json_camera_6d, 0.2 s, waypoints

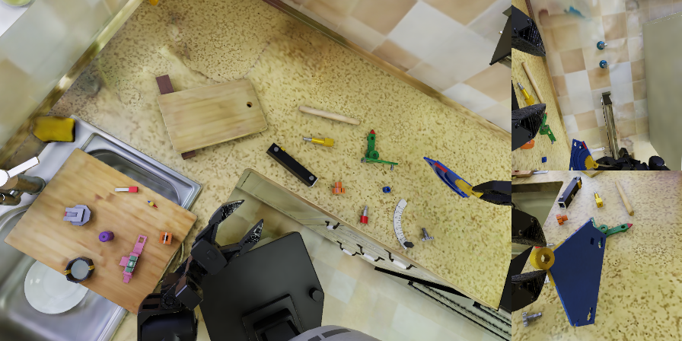R 589 57 685, -63 0 78, 68 48 55, 31. L -9 97 616, 72 -69 7, 67 72 16, 62. Camera 799, 14 -19 -97
{"right": {"position": [0.589, 0.057, 0.685], "rotation": [0.377, -0.876, 0.301, 0.679, 0.482, 0.553], "gripper": 0.031}, "left": {"position": [-0.009, 0.097, 0.616], "rotation": [0.163, 0.064, -0.984, 0.674, 0.721, 0.159], "gripper": 0.062}}

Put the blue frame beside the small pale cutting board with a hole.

{"right": {"position": [0.575, 0.058, 0.680], "rotation": [0.361, -0.888, 0.284, 0.663, 0.459, 0.592], "gripper": 0.000}, "left": {"position": [-0.007, 0.095, 0.616], "rotation": [0.163, 0.061, -0.985, 0.685, 0.711, 0.158], "gripper": 0.062}}
